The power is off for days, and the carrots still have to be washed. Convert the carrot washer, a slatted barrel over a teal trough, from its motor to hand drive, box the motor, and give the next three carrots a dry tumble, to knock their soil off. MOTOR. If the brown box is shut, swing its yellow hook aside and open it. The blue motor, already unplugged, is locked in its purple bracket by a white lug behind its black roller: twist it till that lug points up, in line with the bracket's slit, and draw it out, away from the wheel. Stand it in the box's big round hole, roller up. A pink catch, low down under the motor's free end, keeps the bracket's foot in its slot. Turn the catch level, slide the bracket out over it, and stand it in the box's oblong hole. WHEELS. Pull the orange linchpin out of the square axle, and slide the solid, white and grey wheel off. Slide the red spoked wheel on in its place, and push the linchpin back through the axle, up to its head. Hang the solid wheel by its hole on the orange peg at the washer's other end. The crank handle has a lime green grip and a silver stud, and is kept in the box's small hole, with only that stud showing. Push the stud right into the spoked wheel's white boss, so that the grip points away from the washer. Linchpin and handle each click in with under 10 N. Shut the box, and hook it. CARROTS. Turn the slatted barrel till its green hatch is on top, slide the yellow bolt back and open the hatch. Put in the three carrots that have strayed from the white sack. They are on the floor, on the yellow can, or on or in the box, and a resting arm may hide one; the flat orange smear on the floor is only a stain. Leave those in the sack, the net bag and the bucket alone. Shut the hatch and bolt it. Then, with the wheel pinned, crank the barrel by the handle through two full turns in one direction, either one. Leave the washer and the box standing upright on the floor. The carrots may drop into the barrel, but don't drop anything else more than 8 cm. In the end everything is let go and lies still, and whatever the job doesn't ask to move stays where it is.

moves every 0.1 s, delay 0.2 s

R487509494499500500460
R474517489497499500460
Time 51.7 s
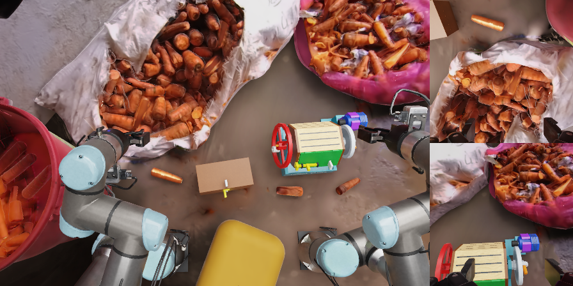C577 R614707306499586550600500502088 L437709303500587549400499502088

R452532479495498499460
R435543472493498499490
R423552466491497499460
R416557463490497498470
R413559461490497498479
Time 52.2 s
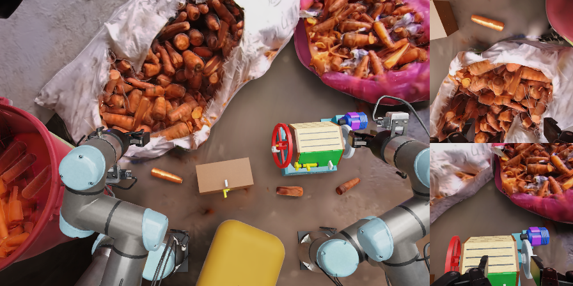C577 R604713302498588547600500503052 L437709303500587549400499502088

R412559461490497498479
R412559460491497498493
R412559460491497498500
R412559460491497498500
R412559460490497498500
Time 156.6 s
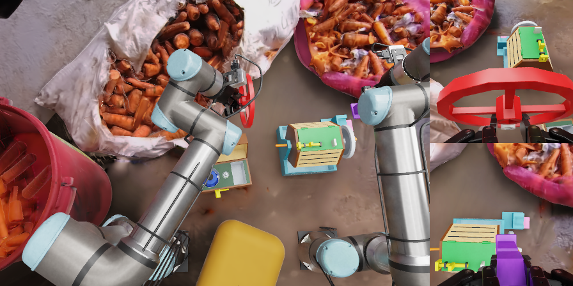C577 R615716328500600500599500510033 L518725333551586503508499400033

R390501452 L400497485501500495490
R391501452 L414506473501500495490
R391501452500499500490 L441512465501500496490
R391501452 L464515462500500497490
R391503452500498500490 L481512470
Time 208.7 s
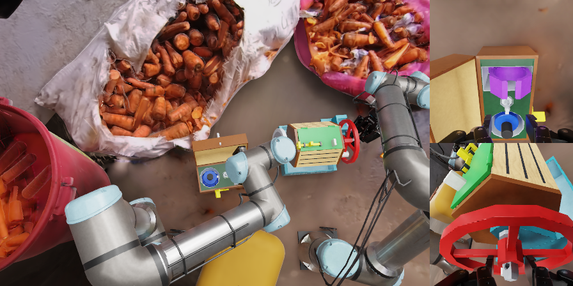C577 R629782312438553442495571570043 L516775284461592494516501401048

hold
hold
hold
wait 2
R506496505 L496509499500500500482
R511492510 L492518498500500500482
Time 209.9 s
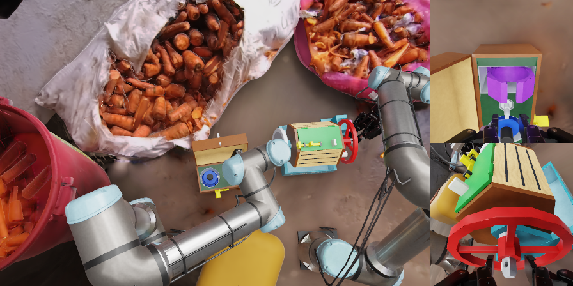C577 R632779316438553442495571570043 L513781283462592494516501401030

R544509498535481482500 L490521499
R542516490540478479500 L493514499
R541522485543476477500 L496508500
R540524483543474475500 L497505500
R539524482543472474500 L499503501
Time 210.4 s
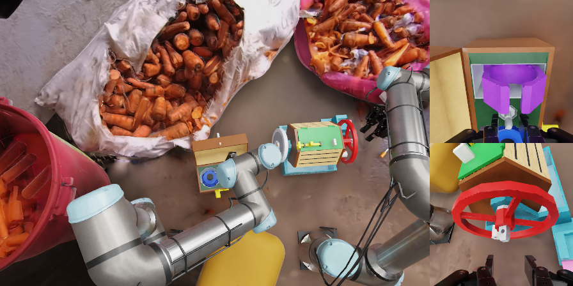C577 R645779318455575452491550586043 L510790282462592494516501401030

R539524481541471471500 L499502501
R539524481539470470500
R539523481536470467500
R539523480534470465500
R539522480532470463500
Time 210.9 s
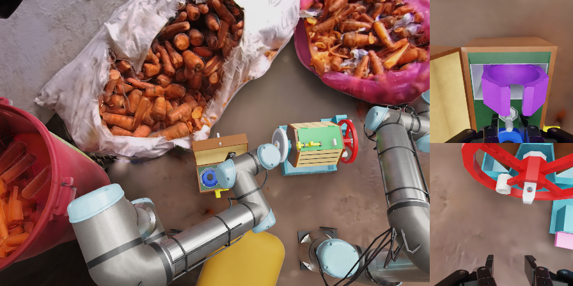C577 R656787313490598483472514595043 L509791283462592494516501401030

R539521480531470462500
R536518481528472464500
R533516482525475466500
R527512484520479471500
R522509486516483476500
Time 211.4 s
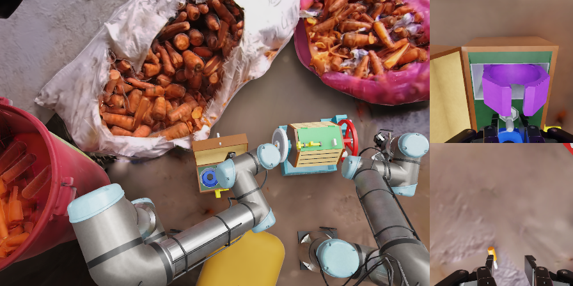C577 R668795307526595519445498584043 L509791283461592494516501401030

R515505489511489484500
R509503492506493490500
R505501495503497494500
R503501497501498497500
hold
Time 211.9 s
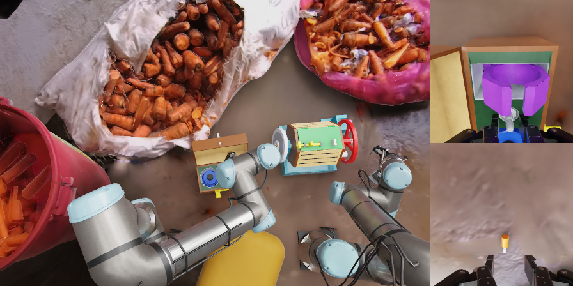C577 R674797304541582539432499573043 L509791283461592494516501401030

hold
hold
hold
hold
hold
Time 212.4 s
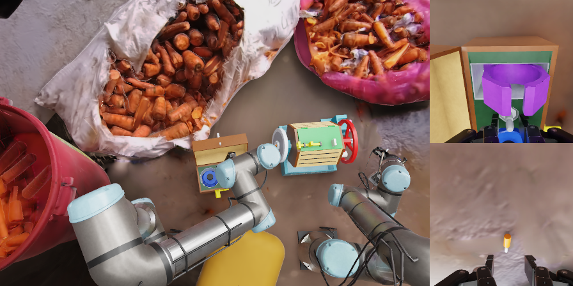C577 R674797303542581541431500572043 L509791283461592494516501401030

hold
R499507500496501505487
R498514500493502509487
R502526505493502509487
R507537510493501508490
R510536511496501506500
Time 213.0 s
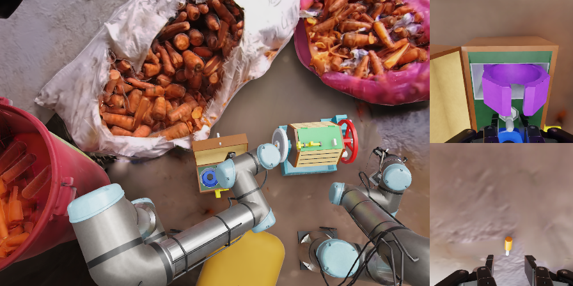C577 R675799303540583538431500573037 L509791283461592494516501401030

R510533511497500503500
R509524509
R506518507
R504511505
R502506504
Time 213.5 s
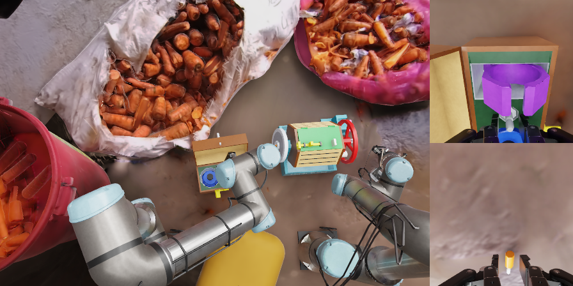C577 R677809306536587533432500573030 L509791283461592494516501401030

R501503503
R500501502
hold
hold
hold
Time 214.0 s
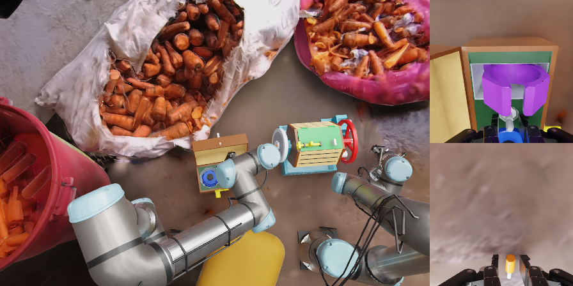C577 R678811306536587533432500573030 L509791283461592494516501401030

R500499501501500500470 L500500500500500500470
R500500501501500500470 L500500500500500500470
R500500501500500500470 L500500500500500500470
hold
R500500499500500500486 L500500500500500500482
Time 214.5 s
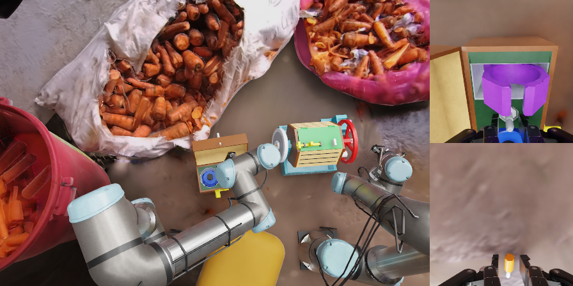C577 R678811307536587534432500573023 L509791283461592494516501401024

R500500499500500500489 L500500500500500500490
R500491499500500500489 L500488500500500500490
R500482499500500500490 L500477500500500500490
R494464501498503508490 L500458500
R488449503497505515490 L500443500
R476441505494510528490 L500431499
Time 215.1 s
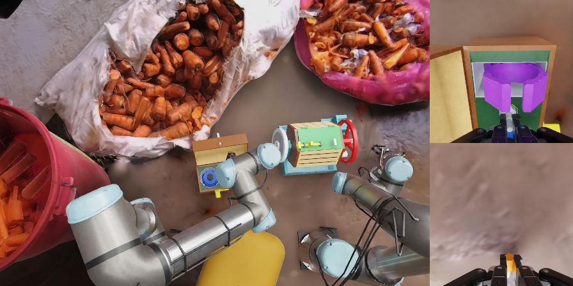C577 R678809307535587533432500573011 L509789283462592494516501401011

R467438507492514539490 L499424499
R459437507489517547490 L502420502500501499490
R455436508487519552490 L504418506500501497490
R452435508484519554490 L523428526501501485490
R451434509482520554490 L540438546502502473490
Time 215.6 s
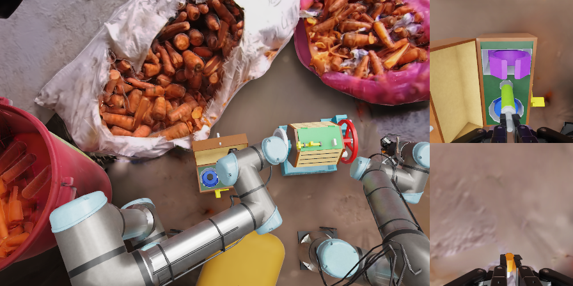C577 R670794309510596525442486580011 L510769283462592495516501401011

R451433510478519554490 L557449564503502462490
R451434510475519553490 L569457576504502455490
R452434511472518552490 L577461580505503451490
R452434511470517551490 L581464581506503449490
R449448510471515546490 L587466572506503448490
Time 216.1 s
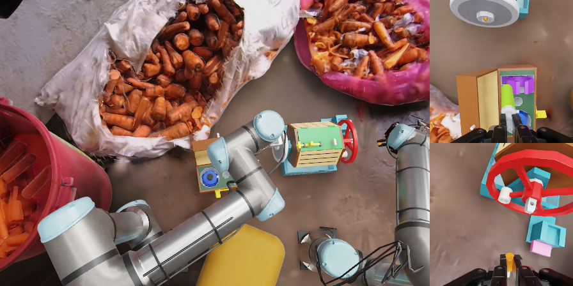C577 R655776312459591508470479593011 L523751296490599497514498401011

R445462509473513541490 L591468564507503447490
R449484506481510529490 L598471545507503447490
R455502503487506519490 L602473529507503448490
R464511501493504510490 L598478513506503452490
R471517499496502505490 L592482501506502457490
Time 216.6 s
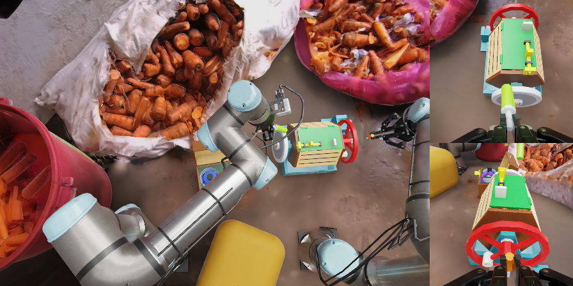C577 R640762314423564494490497599011 L550741317543590502510498401011

R481514499 L576486495504502465490
R488509499 L563490492504502472490
R493504499 L542494493502501481490
R496502499 L526497495501501488490
R498501499 L513500496500500494490
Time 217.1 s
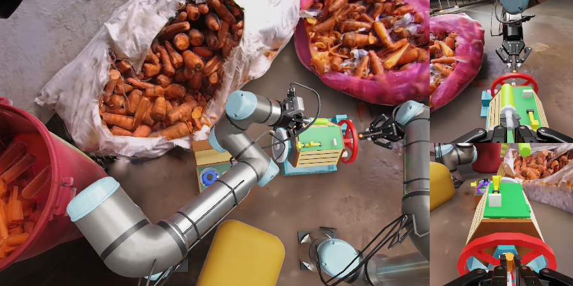C577 R632766314419558493493501600011 L578735319578562506508500400011

L506501498
L503502499
L501503499
L500503500
L500502500
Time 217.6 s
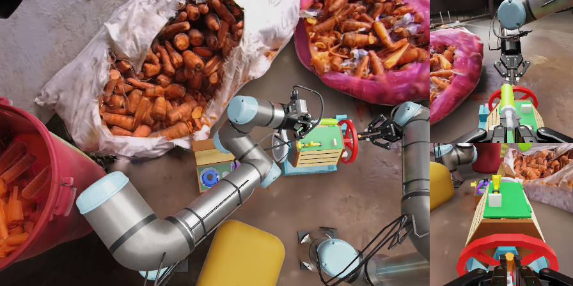C577 R631766314419558493493501600011 L581734318582557506508500400011

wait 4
R502501501500500499490
R503502501500500498490
R502504501
R502506501
R501507501
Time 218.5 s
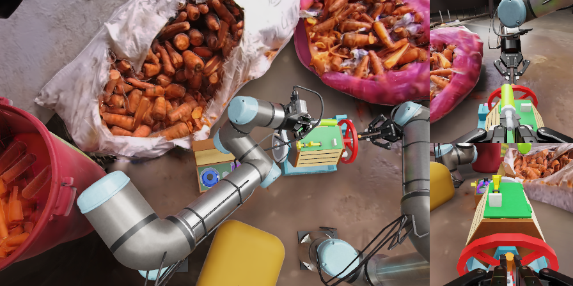C577 R632766314419559493493501600011 L581735318581558506508499400011

R500509500
R499510499
R499511499
R499511499
R499511499
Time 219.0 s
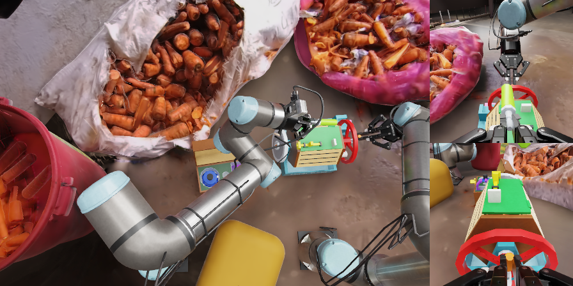C577 R632768315420560494493501600011 L581735318581558506508500400011

R499512499
R499512499
R500512499
R500512499
R500511499
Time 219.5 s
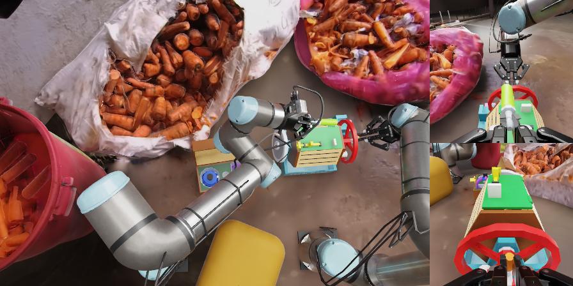C577 R632771314420560494493501600011 L581735318582558506508500400011

R500511499
R500510499
R500510499
R500509499
R500508499
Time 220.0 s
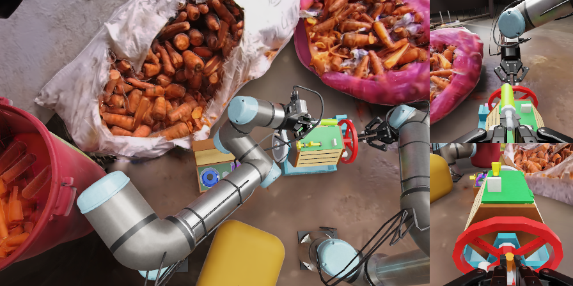C577 R632773314420560494493501600011 L581735318582558506508500400011

R500506500
R500505500
R500504500
R500503500
R500502499
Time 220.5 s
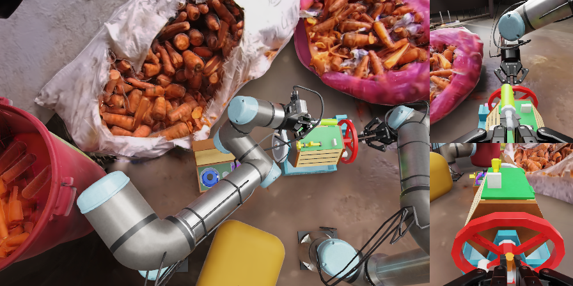C577 R632775314420560493493501600011 L581735318582558506508500400011

R500502499
R500502499
R500502499
R499504499499499499490
R499505498
R499505498
R499506498
R499506498
R499505498
R499505498
R499505498
R499505498
R499505498
R499504498
R499504499
R499504499499500500520
R499504499499500500520
R499504499499500500520
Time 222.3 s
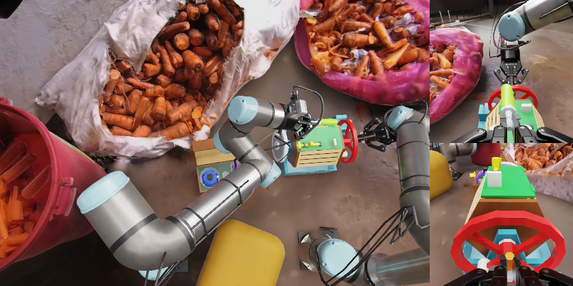C577 R632776314420560493492501600011 L581735318582558506508500400011

R499504499499500500520
R506498500499500500509
R512492500
R523484501
R532476503
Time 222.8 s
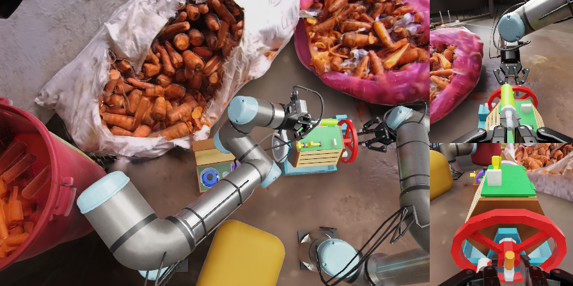C577 R632776314420560493492502600031 L581735318582558506508500400011

R522461504501500498500
R509448506501500497500
R484437507501500494500
R463429508502500493500
R448426508502500491500
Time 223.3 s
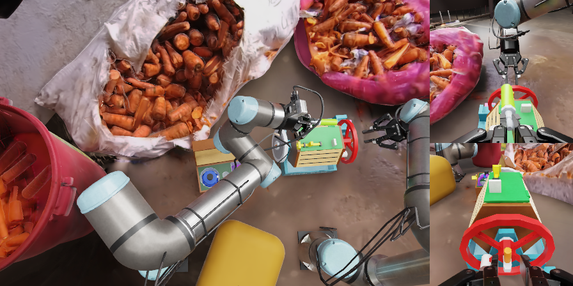C577 R638768315421561493492502600031 L581735318582558506508500400011

R439425508502500491500
R435425507502500491500
R433425507502500491500
R438431506502500492500
R442436506502500492500
